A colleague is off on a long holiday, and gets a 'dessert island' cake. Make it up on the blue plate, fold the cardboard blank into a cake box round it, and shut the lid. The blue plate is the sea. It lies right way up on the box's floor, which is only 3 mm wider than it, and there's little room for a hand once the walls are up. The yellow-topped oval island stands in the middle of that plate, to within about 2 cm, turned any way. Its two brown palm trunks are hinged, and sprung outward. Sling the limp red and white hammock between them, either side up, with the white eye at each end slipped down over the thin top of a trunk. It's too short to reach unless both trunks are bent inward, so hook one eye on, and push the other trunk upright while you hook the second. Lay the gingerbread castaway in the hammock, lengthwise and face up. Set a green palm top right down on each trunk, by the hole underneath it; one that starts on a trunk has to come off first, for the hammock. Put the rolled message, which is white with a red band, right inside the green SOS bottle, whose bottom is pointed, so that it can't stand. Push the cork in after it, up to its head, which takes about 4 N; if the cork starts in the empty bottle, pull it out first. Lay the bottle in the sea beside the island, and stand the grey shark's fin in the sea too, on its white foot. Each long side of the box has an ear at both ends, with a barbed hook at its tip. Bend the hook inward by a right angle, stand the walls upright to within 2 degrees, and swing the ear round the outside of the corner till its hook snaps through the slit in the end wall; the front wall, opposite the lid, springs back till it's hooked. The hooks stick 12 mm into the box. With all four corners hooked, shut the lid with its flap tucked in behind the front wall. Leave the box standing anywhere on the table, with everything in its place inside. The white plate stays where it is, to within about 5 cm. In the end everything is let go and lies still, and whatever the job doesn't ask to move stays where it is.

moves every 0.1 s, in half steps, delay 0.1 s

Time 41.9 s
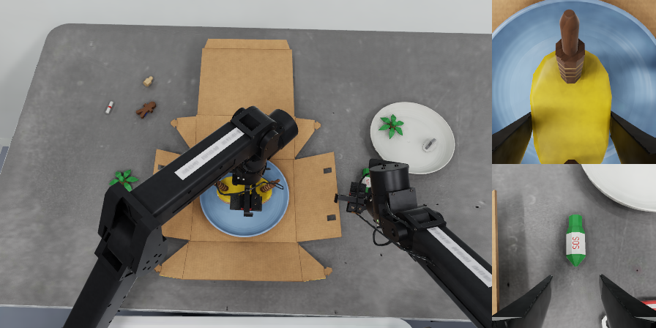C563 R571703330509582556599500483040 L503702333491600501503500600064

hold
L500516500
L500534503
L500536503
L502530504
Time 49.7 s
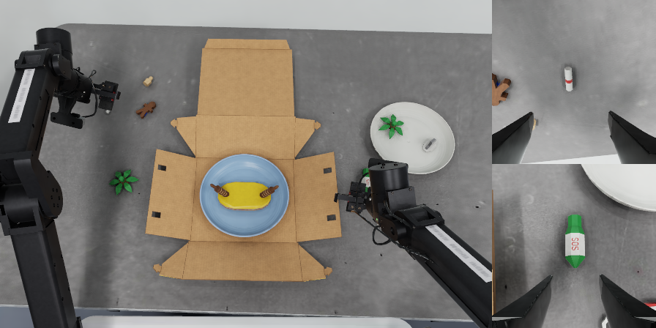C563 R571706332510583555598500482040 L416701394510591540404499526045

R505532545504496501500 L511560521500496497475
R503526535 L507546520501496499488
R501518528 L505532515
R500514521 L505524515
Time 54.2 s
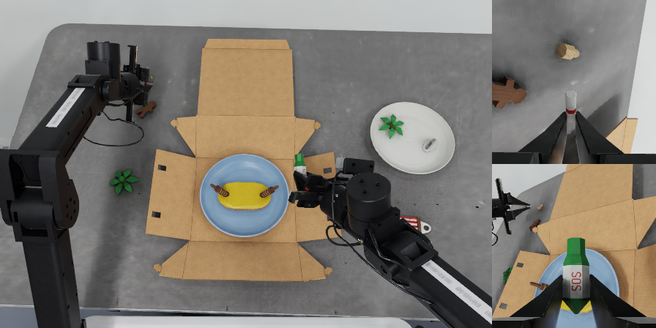C563 R522675328444541572576559525022 L450696402530571564526430566007

R393488481529482551490 L555450502555568547494
R406490484528486547490 L557450497556566548494
R434486489521492536490 L555448496559564548494
R457482491518494527490 L556446495560564547494
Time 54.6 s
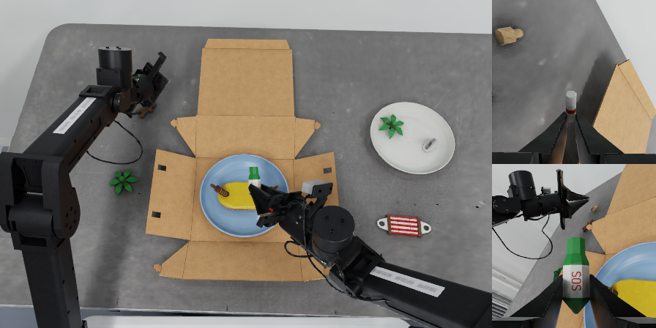C563 R503678324429515569555572542022 L460692399539562568567430525007

R480482498512498516490 L555446490562562548494
R493490499505500507490 L553446486563560550494
R500492500 L553444483566556549494
L553444481567556548494
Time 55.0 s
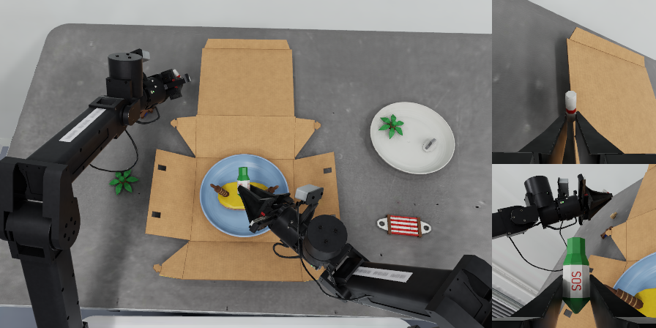C563 R501676324428507569550573546022 L470687395548552571586454476007

L553444478570554548494
L551444474572552549494
L550442469573548548494
L549442467573548548494
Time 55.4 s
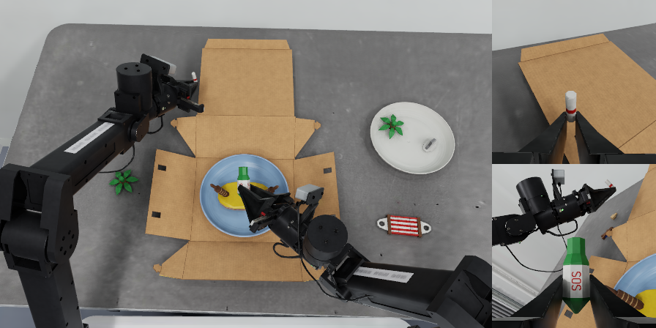C563 R501676324428507569550573546022 L479682389556541571579497439007

L547444464576546548494
L546446461577544546494
L545444457578542545494
L543444456580540546494
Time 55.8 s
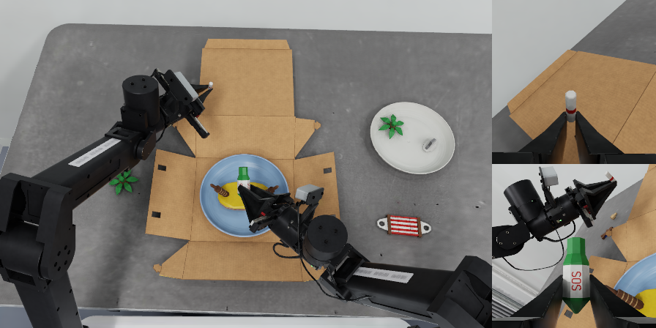C563 R501676324428507569550573546022 L485678382564532570557541429007

L540444453581536544494
L539448449583536543494
L537448445584534542494
L534448442585532540494
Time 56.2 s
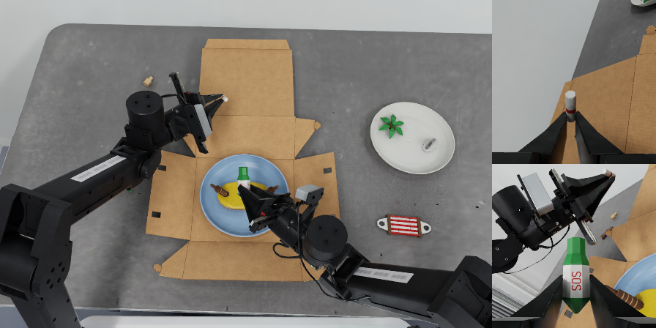C563 R501676324428507569550573546022 L493673371573519565519586453007

L533448440587528539494
L530448438587526539494
L527450435588524537494
L525452434589522536494
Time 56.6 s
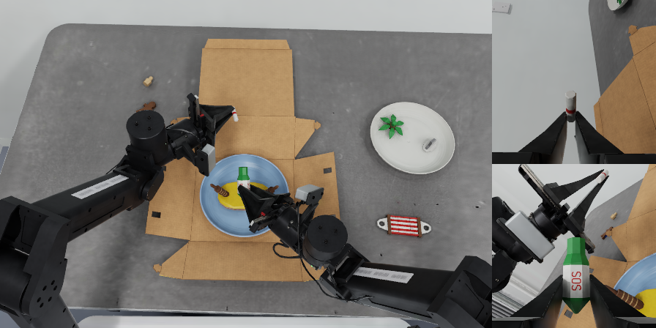C563 R501676324428507569550573546022 L497668362580510560493600493007

L521456435583520530494
L518460438576518526494
L513474441557512517494
L509488443542508511494
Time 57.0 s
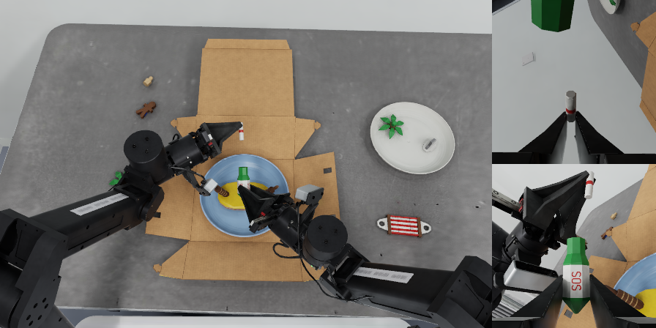C563 R501676323428507569550573546022 L501664350585501552475589538007

L505496453523506505494
L503496462514502499494
L502490477508502497494
L500484492508502497494
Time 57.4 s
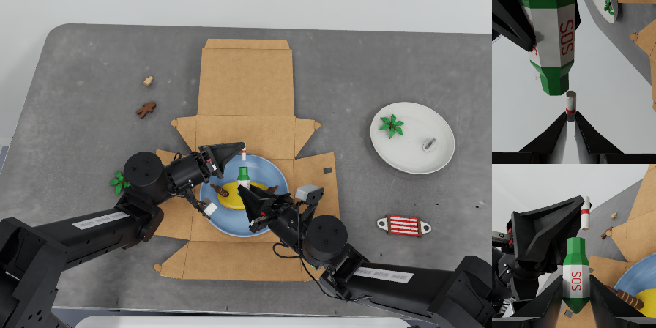C563 R501676323428507569550573546022 L502667342587500549473583549007

L500480497507500498494
L500482497506500497494
L499482499
L499484499
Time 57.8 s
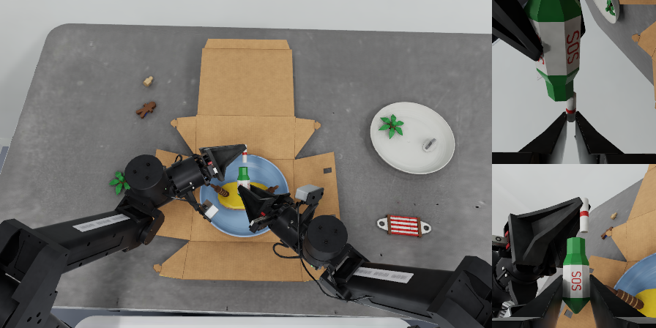C563 R501676323428507569550573546022 L503667341587499549473582550007

L501484499
L501484499
L499484499
L499484499
L501484499
L501484499
L501484499
L499484499
L500484500
L501484499
L501484499
L501484499
L500484497
L499484499
L500484500
L501484499
L501484499
L500484500
L499484499
L498478493506502497494
L495474487507500495494
L495476490507500495494
L497480494507500495494
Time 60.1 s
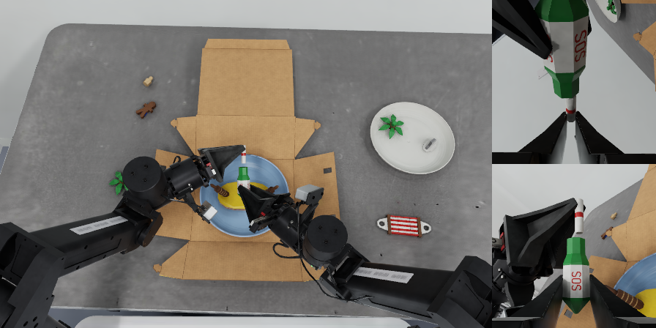C563 R501676323428507569550573546022 L502666340587498550473582550007

L500482497506500497494
L500482497506500497494
L499482499
L499484499
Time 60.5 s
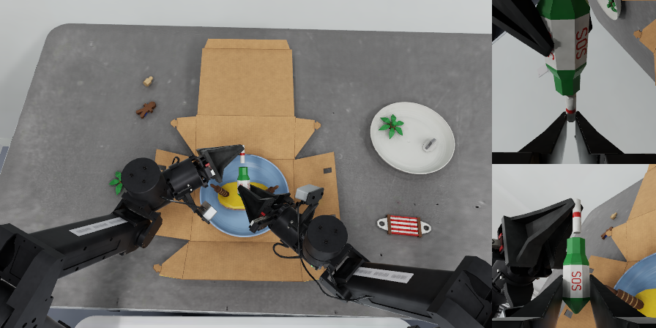C563 R501676323428507569550573546022 L501665340586498551472582551007

L500484497
L500482497
L500482497
L500484497
L499484499
L499484499
L500484497
L500484497506502497494
L500482497506502497494
L501482499506502497494
L503484497
L501484499
L500484497
L500484497
L501484499
L501484499
L501484496
L501482496
L500482497
L503484494
L504486490
L501484493
L501482496506502497494
L500480497506502497494
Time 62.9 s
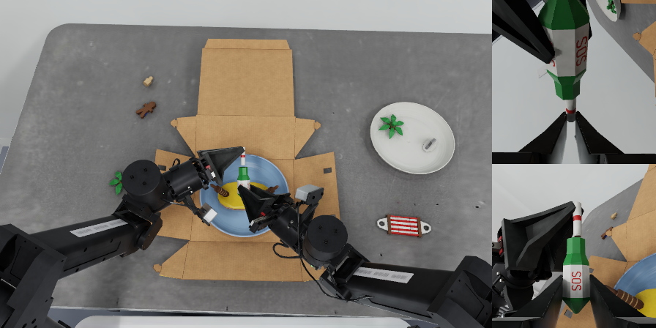C563 R501676323428507569550573546022 L502666339586498550473582551007

L500482497506502497494
L500482497
L500482497
L501482496
L501482496
L500482497
L500484497
L501484496
L503482497
L500482497
L500482497
L500484497
L500484497
L503482497
L503482497
L500482497
L500482497
L501484496
L501484496
L500482497
L500482497
L501484496
L503486494
L502486491
L501488490504500496494
L499488489504500496494
L499488486504500496494
L502490483504502496494
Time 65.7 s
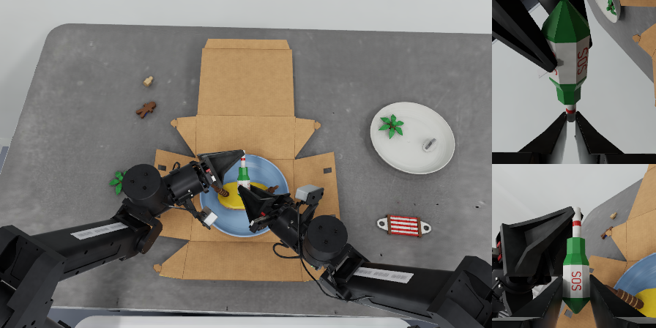C563 R501676323428507569550574545022 L502667338586498551472582550007

L502492483504502496494
L499490483504500496494
L499488489504500496494
L500484494504502496494
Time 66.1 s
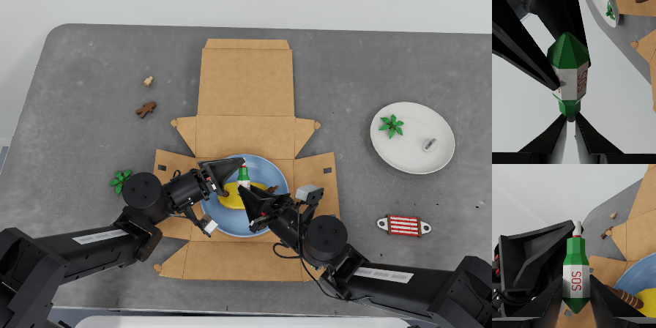C563 R501676323428507569550574545022 L502668335586498551473582550007

L500482497506502497494
L500482497506502497494
L501482499504502496494
L501482499504502496494
L501482496506502497494
L501482496506502497494
L500484497506502497494
L500484497504502496494
L501484496504502496494
L501484499
L501484499
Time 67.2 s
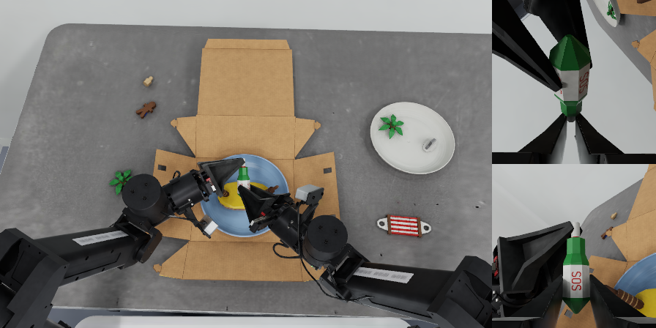C563 R501676323428507569550574545022 L502668335586497551473582550007

L501484499
L501484499
L501484499
L501484499
L501486499
L500488500
L500490500
L500490500
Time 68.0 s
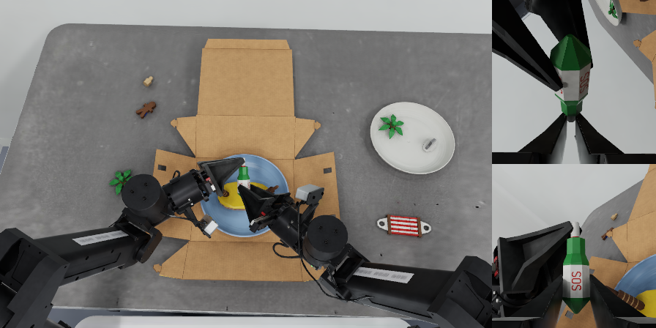C563 R501675324428506569550574546022 L502668335586496551473582550007

L501490499
L501490499
L500490500
L500490500
L500490500504500498518
L500490500504500498518
L500492500503500500513
L500494500
hold
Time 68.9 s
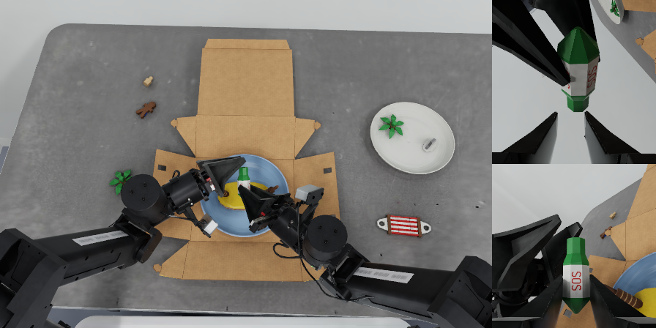C563 R501676324428507569551574545022 L502667335586495551474582551023

hold
hold
hold
hold
hold
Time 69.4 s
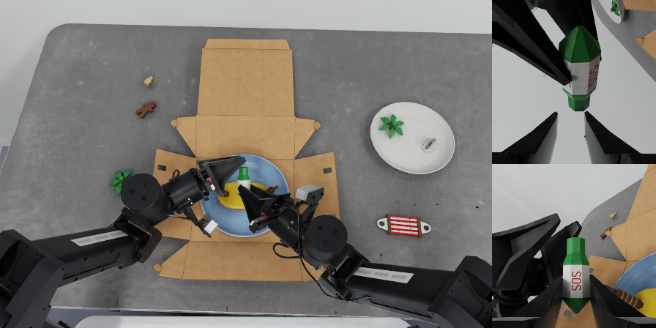C563 R501676324428507569550574545022 L502666335586496551474582552023

hold
L488496516497500500509
L477490534494498500509
L465504562471490493506
L461524578451486485500
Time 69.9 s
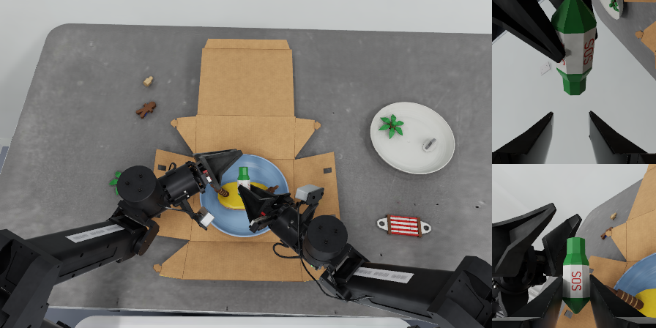C563 R501676324428507569550574545022 L498664341585497553474584547031

L455544591432480476500
L452550597426478471500
L446552600424474468500
L442554596423472465500
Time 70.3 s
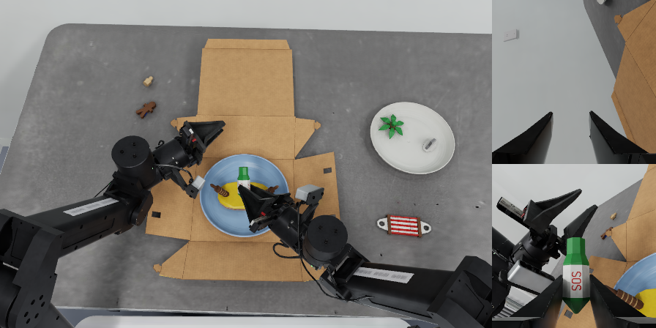C563 R501676324428507569550574545022 L489672359577509563485599505031

L436556591423470462500
L432558587425468461500
L424560583426464459500
L421562577427462458500
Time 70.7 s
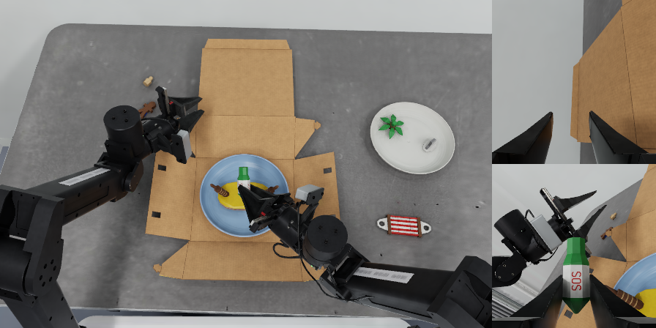C563 R501676324428507569550574545022 L476681377565523572512591460031

L418564569431460456500
L415564563433458455500
L411564556436456455500
L409562552437454453500
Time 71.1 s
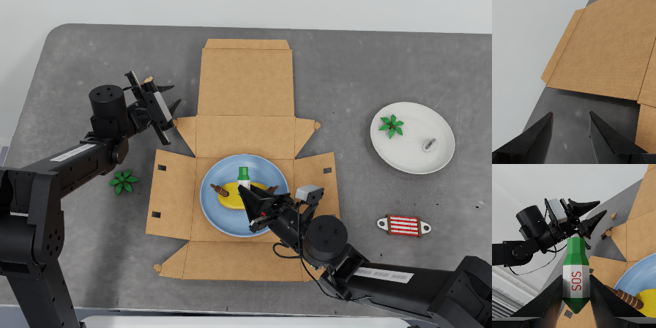C563 R501676324428507569550574545022 L460691390553537576547561437031

L404564545440452453500
L404564540441452452500
L414560532447456457500
L425554526453460462500
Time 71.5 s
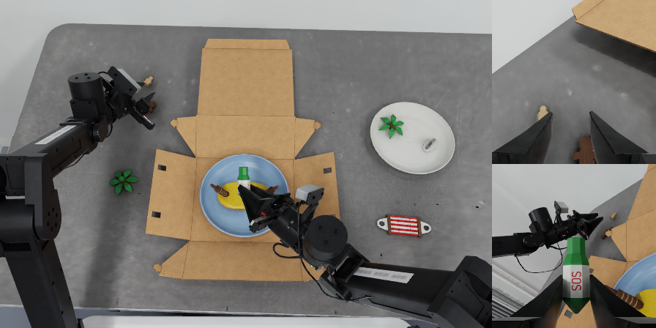C563 R501676324428507569550574545022 L441700398543551575578521441031

L450540516466472472500
L466532510477480481500
L485520505488490489500
L496512502494496495500
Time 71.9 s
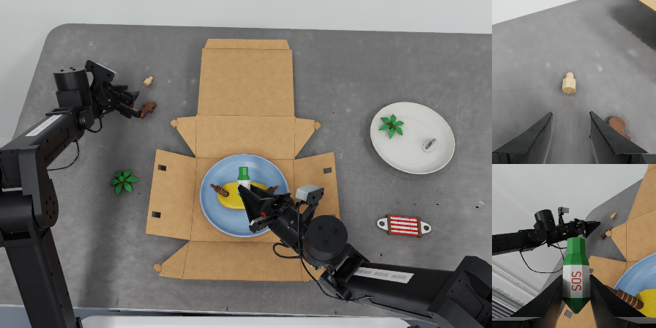C563 R501676324428507569550574545022 L434705401539557572587502452031

L501508501
L501508501
L501508501
L501508501
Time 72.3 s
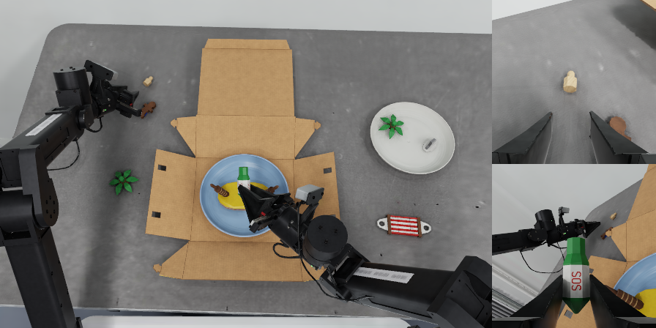C563 R501676324428507569550574545022 L434705401539557572588501452031

L501508501
L500510500
L500508500
L501506501
L501504501
L501506501
L500504500
L500504500
L500504500
L501504501
L501504501
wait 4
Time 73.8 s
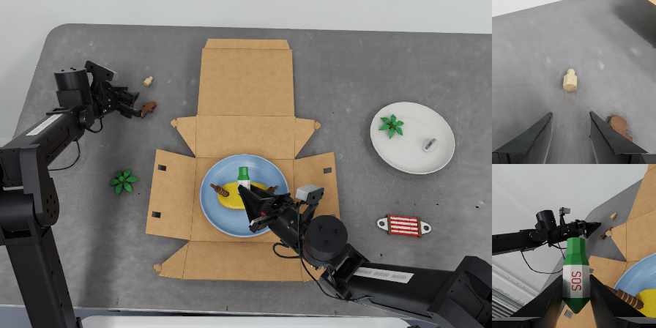C563 R501676324428507569550574545022 L434706401539558572588500452031

hold
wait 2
L508508515500502500500
L516516533500506500500
L519524542499506501500
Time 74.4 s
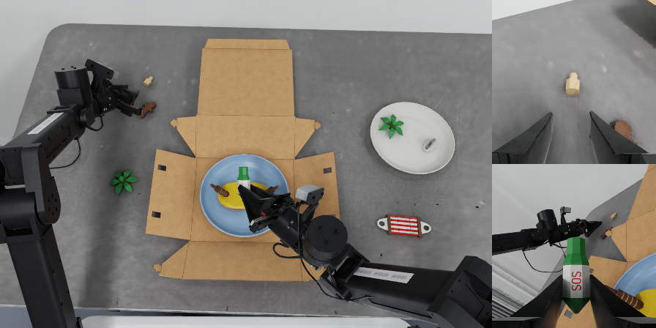C563 R501676324428507569550574545022 L434706404539557572588501452031

L525528541497508500500
L521524530
L514522521
L511516515
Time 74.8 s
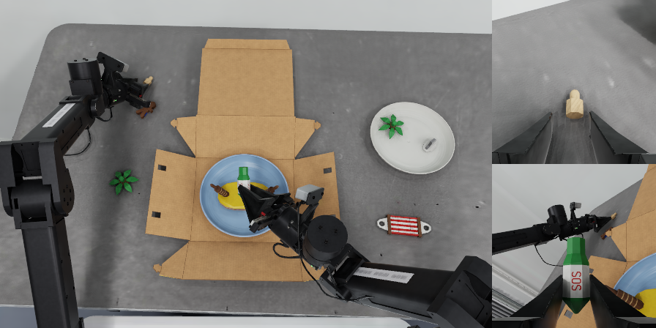C563 R501676324428507569550574545022 L438710411542557571586500448031

L509516514
L505512507
L499508501
L497504500
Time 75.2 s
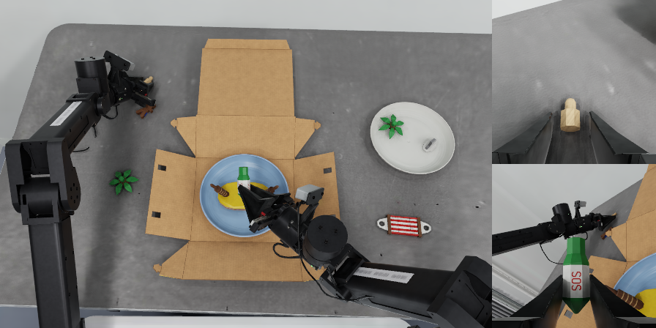C563 R501676324428507569550574545022 L441712414543557570585500447031

L497504500
L496506499
L497508497
L496506499
L497506497
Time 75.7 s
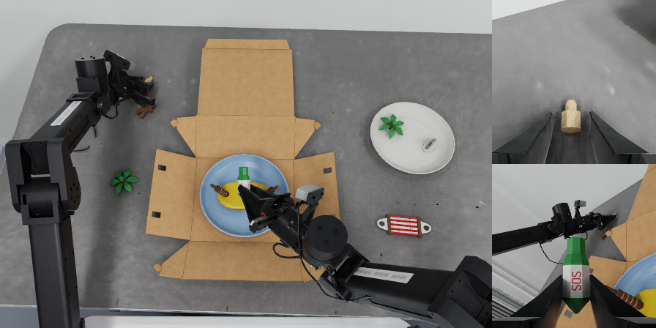C563 R501676324428507569550574545022 L441712414543557570585501447031

L499506499
L499506499
L499506499
L499504499
L499504499
L499504499
L499504499
L499504499
L499504499
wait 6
L499502499500500500469
L499502499500500500469
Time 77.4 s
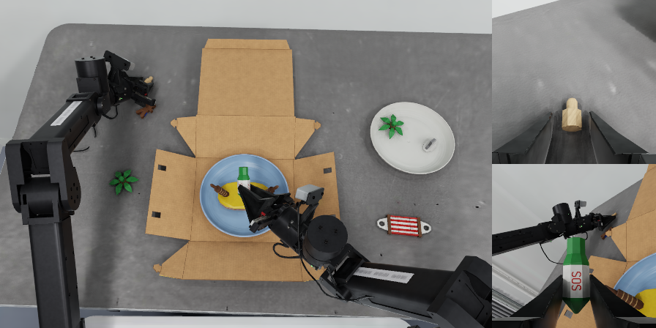C563 R501676324428507569550574545022 L440713414542557570585501448018

L500500500500500500482
L500500500500500500485
L500500500500500500485
L500500500500500500485
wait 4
R501502501508500488490 L500478500
R504502504516500477490 L500458497
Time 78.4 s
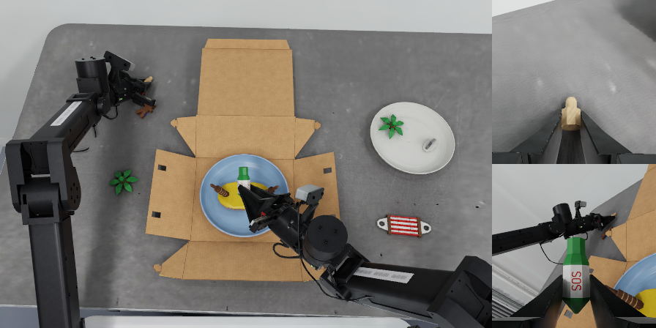C563 R501676324428507569552572547022 L440713414542558570585500448015

R509506505526500459490 L516440477510518509490
R515510508534500447490 L532428462523534516490
R517512511540502439490 L550432445531550523490
R516512512540502436490 L557442435535556527490
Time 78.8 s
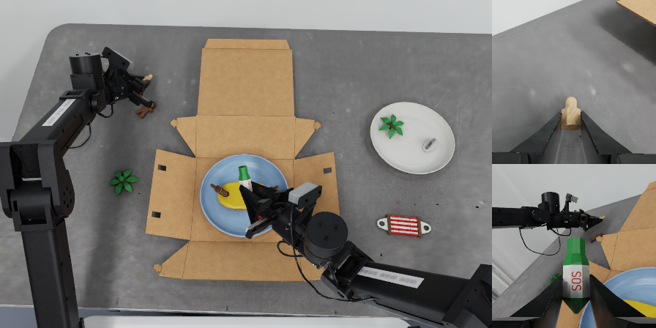C563 R503676325430513571568544559022 L444703407549556567576511436015

R515512511537502442490 L561442431538560529490
R513512506533500446490 L562440432539560528490
R509508505524500462490 L559442429538560529490
R507504504516500474490 L557446425537560528490
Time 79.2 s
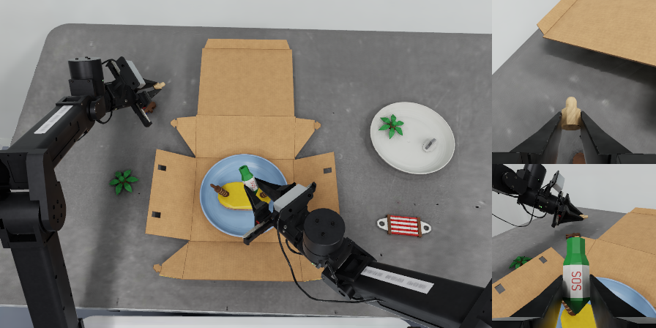C563 R505678326436519574576507564022 L454694394562552559544539419015

R504502501508500485490 L559448424534562528490
R501500501503502494490 L559450424534562528490
L559450421534560528490
L557448420535560527490
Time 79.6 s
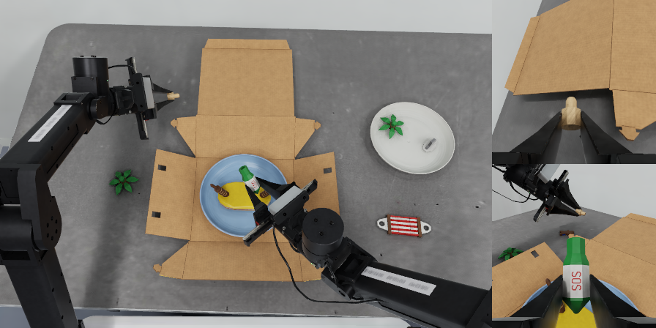C563 R505678327437520575577500564022 L465685380572554544503560420015

L556448421535560527490
L556448421535560527490
L554446420534562525490
L553446418532560527490
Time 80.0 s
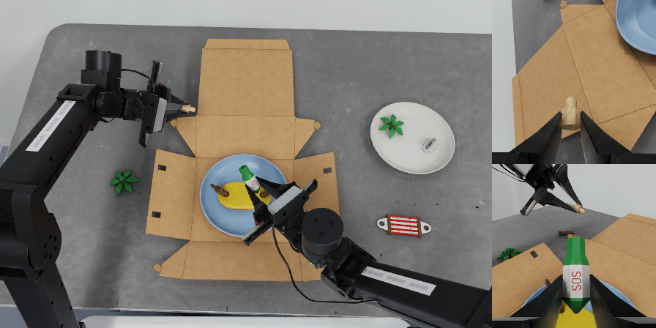C563 R505678327437521575577500564022 L474678369575559530469572438015

L550450418532560527490
L550452418534558528490
L549452420534558528490
L547450419532558530490
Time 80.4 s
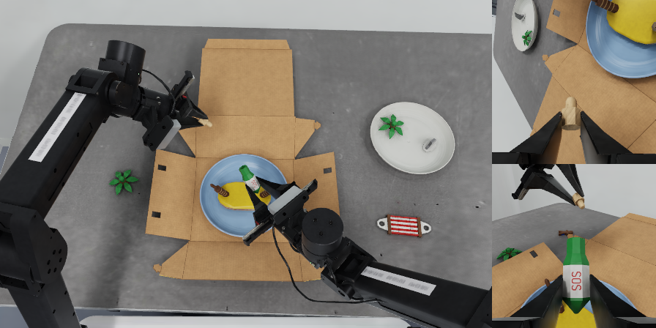C563 R505678327437521575577500564022 L486667354572568513435573477015

L543456423530554527490
L539462425528550526490
L533486438519536518490
L526506448512522511490
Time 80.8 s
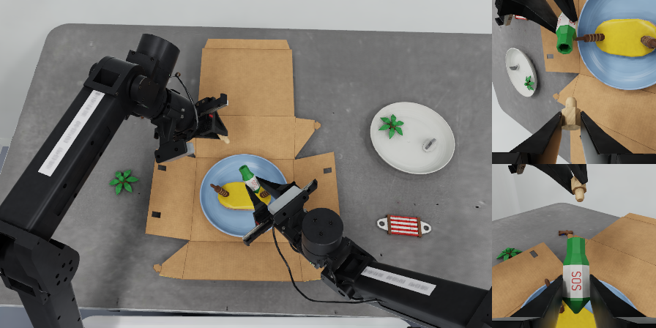C563 R505678327437521575577500564022 L494661342564576505424564509015

L518518462503508506490
L513520477
L506508487
L503496494
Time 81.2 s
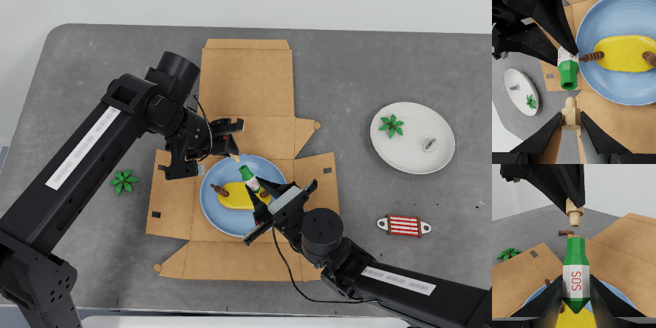C563 R505678327437521575577500564022 L498666336562579503422560516015

L498492496
L497492494
L497492494
L497492494
L497492494
L498494493
L498494493
L497494494
L497494494
L497494494
L497494494
L498494493
L500496494
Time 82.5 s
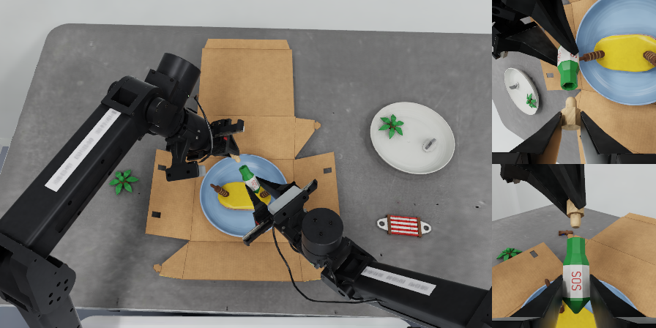C563 R505678327437521575577500564022 L498665336562578504422561516015

L498498496
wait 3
L500498497
hold
hold
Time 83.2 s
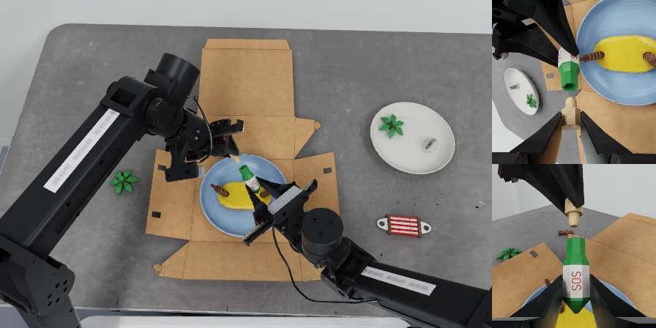C563 R505678327437521575577500564022 L498665336562579504422561515016

hold
hold
L507506495500500497490
L512516492497498494490
L513512495
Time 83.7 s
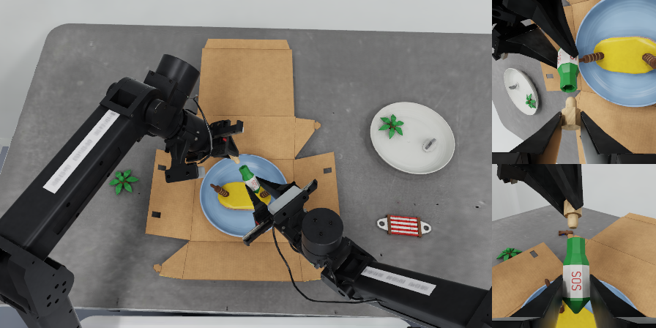C563 R505678327437521575577500564022 L498666335562578503422561514016

L508502500
L503498500
hold
hold
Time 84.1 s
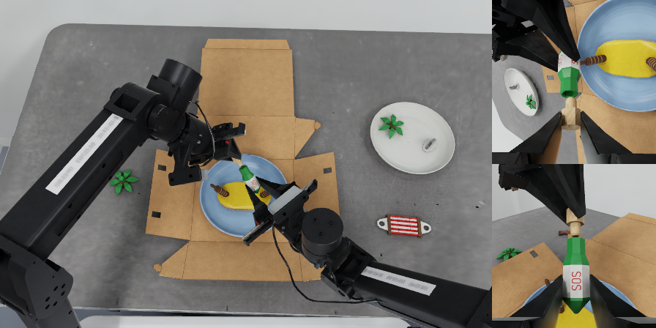C563 R505678327437521575577500564022 L499667335563578503423562514016

hold
hold
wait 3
L504504496
L507508493
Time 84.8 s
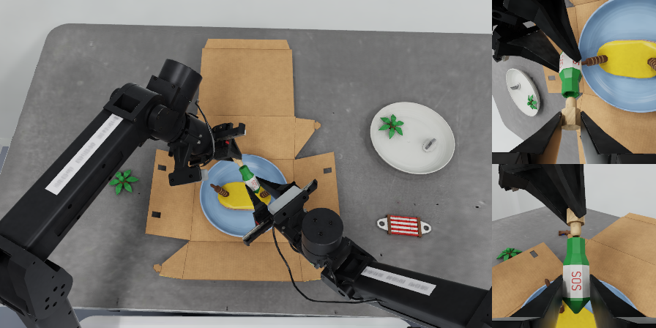C563 R505678327437521575577500564022 L499667335564577503423563514016

L509510490
L511512491
L509514490
L511516488
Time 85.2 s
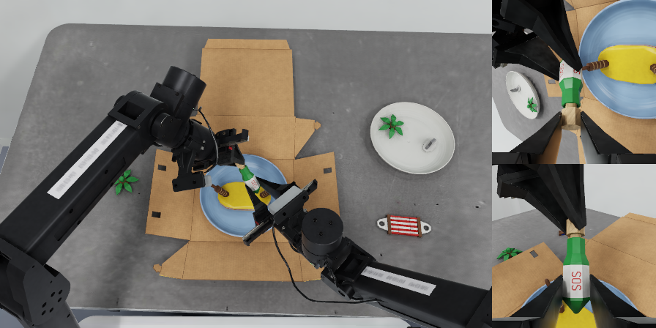C563 R505678327438521575577500564022 L501669333564577504423563514016

L515516484
R499494501 L518516481
R497490500 L513512482494504500490
R497490500 L511506485493504499490
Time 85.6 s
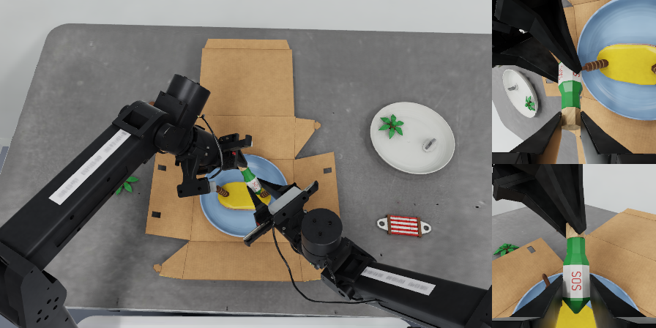C563 R506680327439523576578499563022 L502671333563577507423562514016

R496488502 L511506483493506499490
R496488502 L509506484494506497490
R496488502 L509506484494506497490
R496488502 L509504484494506497490
R494486500504498504490 L511504483493506499490
